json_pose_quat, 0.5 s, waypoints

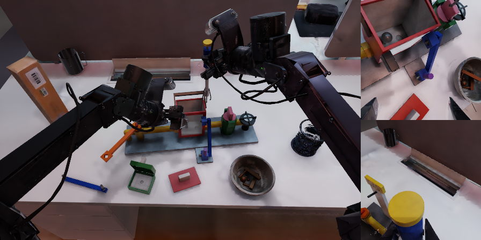R 497 -28 353, 69 62 -38, 68 -73 4, 20. L 404 59 202, 39 -52 -76, -33 -85 42, 56. Camera 0 1 707, 63 7 -77, 6 -100 -4
{"right": {"position": [0.497, -0.028, 0.353], "rotation": [0.190, -0.769, -0.314, -0.524], "gripper": 0.020}, "left": {"position": [0.404, 0.059, 0.202], "rotation": [0.253, 0.931, -0.111, 0.238], "gripper": 0.056}}

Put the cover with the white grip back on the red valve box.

{"right": {"position": [0.489, -0.185, 0.326], "rotation": [0.072, -0.826, -0.232, -0.508], "gripper": 0.008}, "left": {"position": [0.331, 0.036, 0.100], "rotation": [-0.012, 0.937, 0.155, 0.313], "gripper": 0.058}}
